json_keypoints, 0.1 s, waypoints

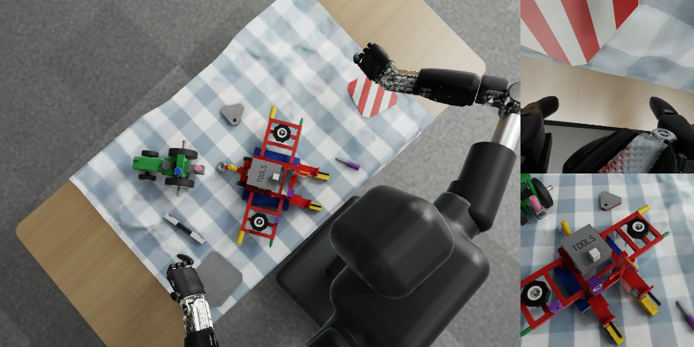R 375 -416 73, 19 -54 -82, 95 32 0, 87, tips 14 -8 144, -3 102 140, -2 40 81, -17 39 79, -33 39 78. L 329 389 65, 34 27 -90, 63 -78 0, 89, tips 8 -8 145, 23 104 136, 14 40 79, 28 40 75, 44 41 72. Camera 292 112 1104, 7 -7 -99, -70 -72 0
{"right": {"points": [352.4, -351.8, 171.3, 324.0, -433.5, 72.4, 425.4, -399.3, 72.9], "thumb": [14.1, -8.4, 144.4], "index": [-3.1, 101.6, 140.0], "middle": [-2.1, 39.9, 81.3], "ring": [-16.7, 38.9, 79.2], "little": [-33.1, 39.4, 78.3]}, "left": {"points": [287.6, 355.7, 173.3, 363.0, 346.3, 65.6, 294.7, 431.0, 65.4], "thumb": [8.2, -8.4, 144.7], "index": [23.0, 104.2, 136.4], "middle": [13.7, 40.4, 78.9], "ring": [28.0, 39.8, 75.2], "little": [44.2, 40.5, 72.0]}}

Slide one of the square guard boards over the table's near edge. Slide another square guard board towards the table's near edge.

{"right": {"points": [348.8, -347.4, 169.0, 326.5, -426.8, 70.4, 413.7, -397.5, 70.0], "thumb": [14.2, -4.1, 145.3], "index": [-2.9, 98.2, 140.5]}, "left": {"points": [281.9, 351.6, 171.6, 354.0, 347.0, 64.0, 292.7, 423.3, 64.2], "thumb": [8.2, -5.5, 145.4], "index": [22.9, 101.9, 136.9]}}
